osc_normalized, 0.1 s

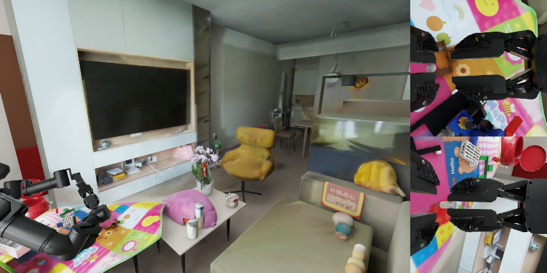R 516 -41 192, 47 79 -39, 88 -39 27, 28. L 533 0 201, 4 -49 -87, -87 41 -28, 13. Camera -243 -1218 1021, 89 39 -24, 41 -91 0

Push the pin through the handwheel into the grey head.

[0.022, 0.026, -0.013, 0.000, 0.000, 0.000, 0.35, 0.000, 0.000, 0.000, 0.000, 0.000, 0.000, 1.00]
